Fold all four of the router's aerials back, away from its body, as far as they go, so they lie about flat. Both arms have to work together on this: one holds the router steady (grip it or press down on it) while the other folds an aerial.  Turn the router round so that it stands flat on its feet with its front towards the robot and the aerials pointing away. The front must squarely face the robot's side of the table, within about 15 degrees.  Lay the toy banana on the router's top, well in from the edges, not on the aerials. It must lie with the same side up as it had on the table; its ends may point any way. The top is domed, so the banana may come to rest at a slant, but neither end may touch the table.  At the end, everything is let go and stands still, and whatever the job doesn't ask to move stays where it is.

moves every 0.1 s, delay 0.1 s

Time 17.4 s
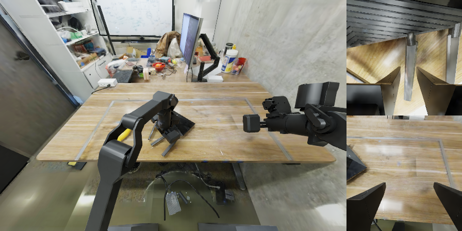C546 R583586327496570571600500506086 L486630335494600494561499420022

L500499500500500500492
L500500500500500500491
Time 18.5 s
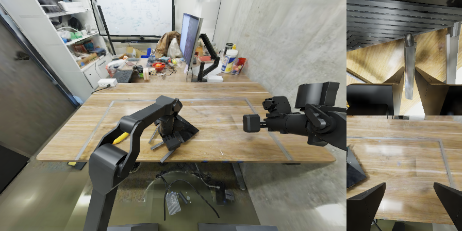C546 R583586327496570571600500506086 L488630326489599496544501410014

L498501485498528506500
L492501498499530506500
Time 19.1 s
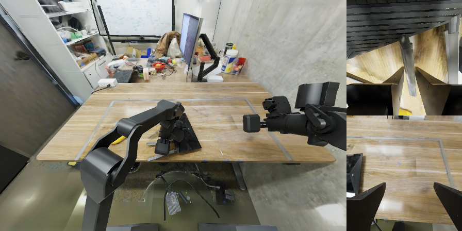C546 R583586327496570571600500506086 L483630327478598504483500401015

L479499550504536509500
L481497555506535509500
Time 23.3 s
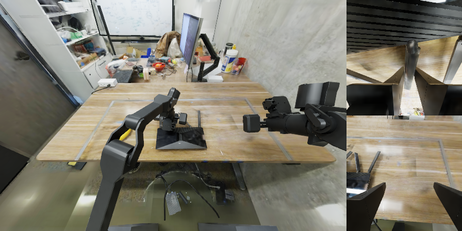C546 R583586327496570571600500506086 L496630364507592537402500519014

L501501500500500500523
L498489495500500500514
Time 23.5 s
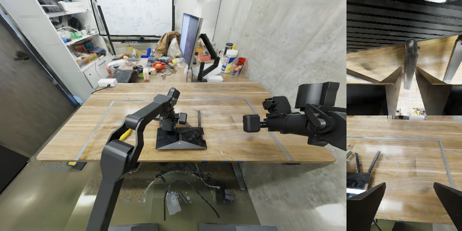C546 R583586327496570571600500506086 L495630364507592538402500518031

L497478488
L492472485
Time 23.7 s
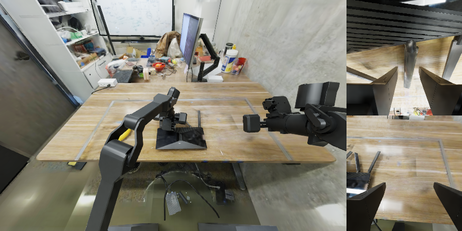C546 R583586327496570571600500506086 L495627362507592538402500518036

L487474485500499500500
L480479489498484495500
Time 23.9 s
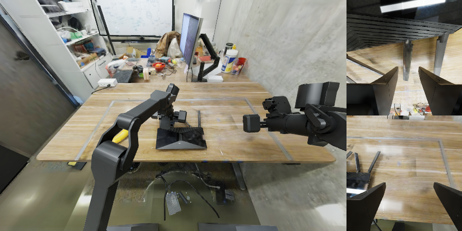C546 R583586327496570571600500506086 L494621360507592538402500518035

L474485492496469490500
L462487491494455486509
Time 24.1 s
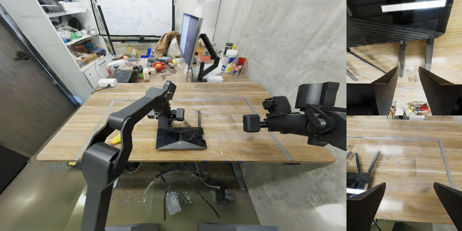C546 R583586327496570571600500506086 L489617358506593537400504505035

L452487490493449485509
L447488489493445484509
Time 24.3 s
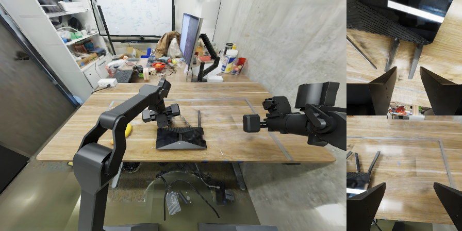C546 R583586327496570571600500506086 L481614356502594535405513472043

L448491486494444485500
L452495483494444486508
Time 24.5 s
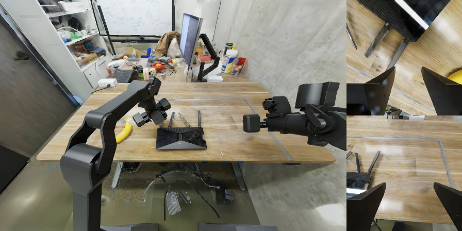C546 R583586327496570571600500506086 L470612353499595531425519437047

L454498481494444487506
L456502480494444487508
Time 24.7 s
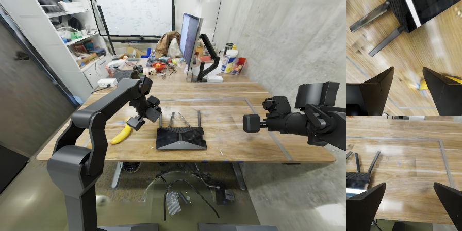C546 R583586327496570571600500506086 L461611350496597526457521413052

L457504480495444488505
L458506481495443490508
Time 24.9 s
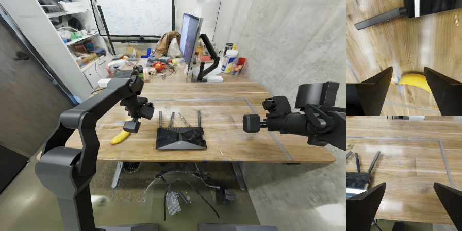C546 R583586327496570571600500506086 L452611346494598520495520402057

L459507482496443491505
L461509483496444493508
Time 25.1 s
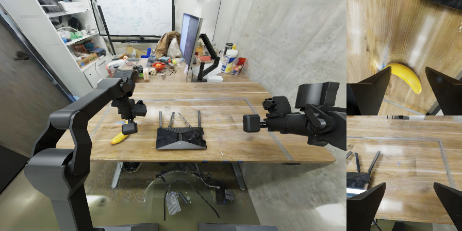C546 R583586327496570571600500506086 L444612342493599514535516408062

L465510485496446493505
L474508488497459495505
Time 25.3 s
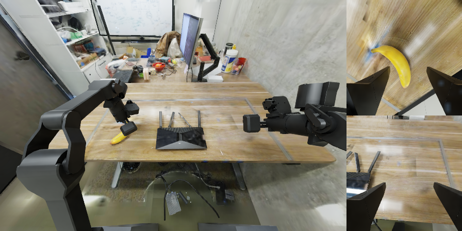C546 R583586327496570571600500506086 L436613339493599508569511428067

L481506492498471496500
L492503496499487498500
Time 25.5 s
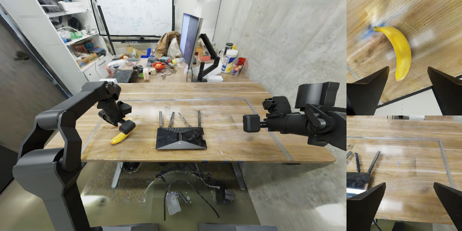C546 R583586327496570571600500506086 L432615337493600505584508447068

L497501499499496499500
hold
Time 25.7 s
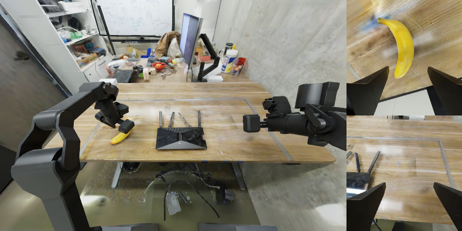C546 R583586327496570571600500506086 L430615336494600504590507457068

hold
hold
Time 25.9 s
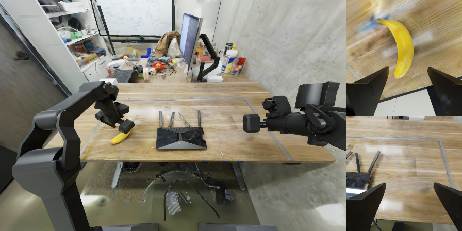C546 R583586327496570571600500506086 L430615336494600503590506456068

hold
L501513506500499500496
L502525512500497500500
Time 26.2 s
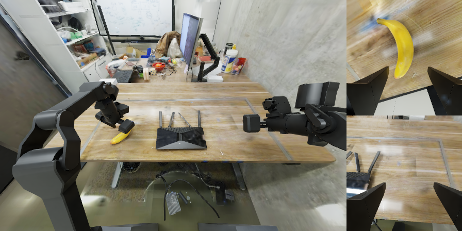C546 R583586327496570571600500506086 L430615336495600503590506456068

L501531512500497500490
L500530510
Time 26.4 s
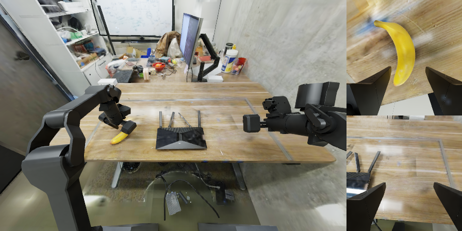C546 R583586327496570571600500506086 L430620338495600503590506457061

L499527505500499500495
L499524502500499500496
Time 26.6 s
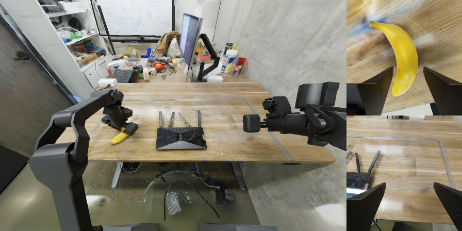C546 R583586327496570571600500506086 L430627340495600503591506459056

L499514500500499500490
L499505500500500500490
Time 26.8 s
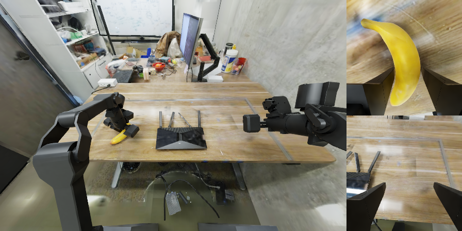C546 R583586327496570571600500506086 L430632340495600503591506459047

L500499501500500500490
L500499501500500500490
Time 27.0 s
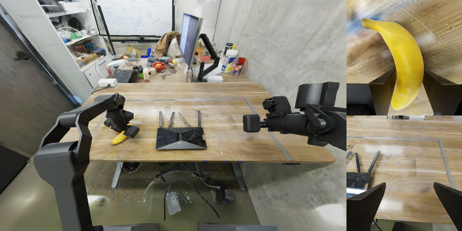C546 R583586327496570571600500506086 L430632340495600503591506459039

L500499501501500500490
L500500500500500500490
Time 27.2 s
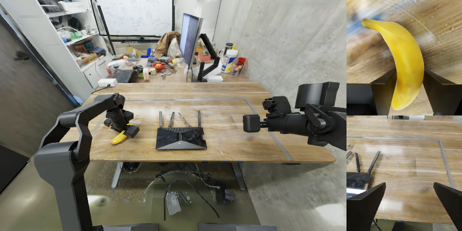C546 R583586327496570571600500506086 L430632340495600503591506459036

L500500500500500500490
L500500500500500500495
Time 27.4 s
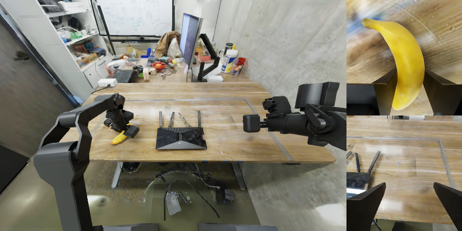C546 R583586327496570571600500506086 L430632340495600503591506459034

L500500500500500500495
L500487496500500500495
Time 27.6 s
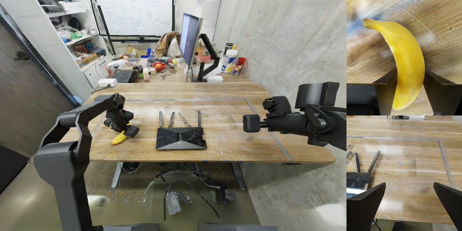C546 R583586327496570571600500506086 L430632340495600503591506459033

L501475492500500500505
L511469490500502500500
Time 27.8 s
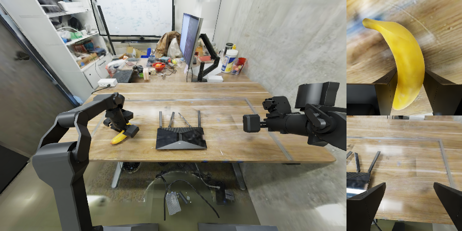C546 R583586327496570571600500506086 L430631340495600503591506459033

L520473488500505500500
L538482491500517501500
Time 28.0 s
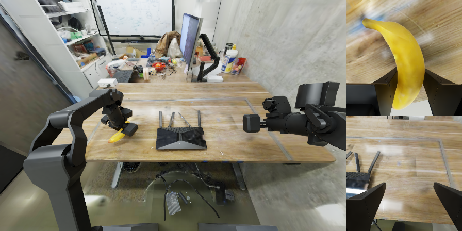C546 R583586327496570571600500506086 L432623338495600503590506457033

L551490492500528501500
L564495492500534501500
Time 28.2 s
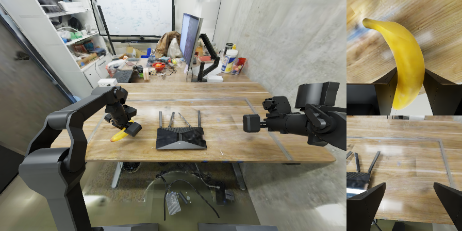C546 R583586327496570571600500506086 L440620336495600504584507446033

L567498492500533500500
L569499493499533500500
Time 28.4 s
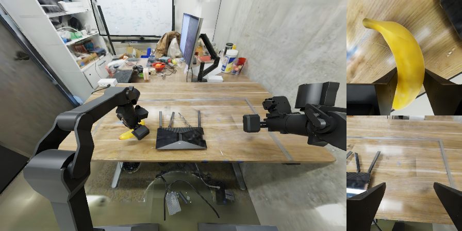C546 R583586327496570571600500506086 L453619335495600505569507428033

L569497493500533501500
L569497493500534501500
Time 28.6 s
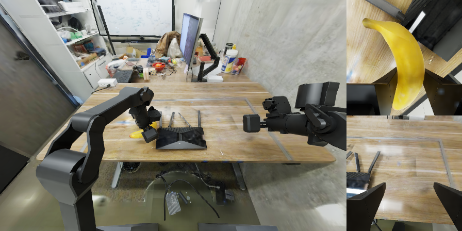C546 R583586327496570571600500506086 L467619333497600506550507414033

L570497493500534501500
L568498493500533501500
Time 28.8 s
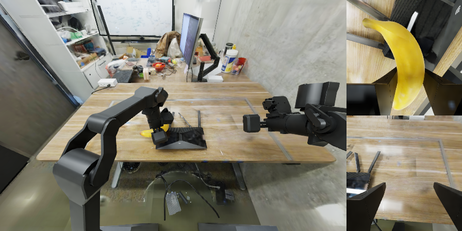C546 R583586327496570571600500506086 L481618332498600507529507404033

L565497493500531500500
L550497495500524500500
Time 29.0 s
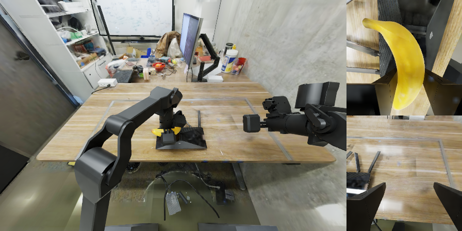C546 R583586327496570571600500506086 L495618331499600507506507400033

L535498496500517500500
L517499498500508500500
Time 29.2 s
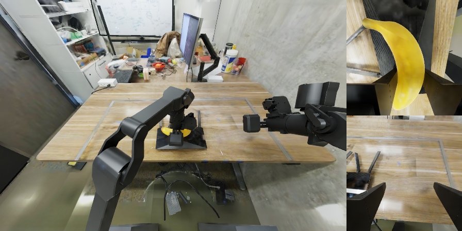C546 R583586327496570571600500506086 L504617330501600507490507401033

L506500499500503500500
hold
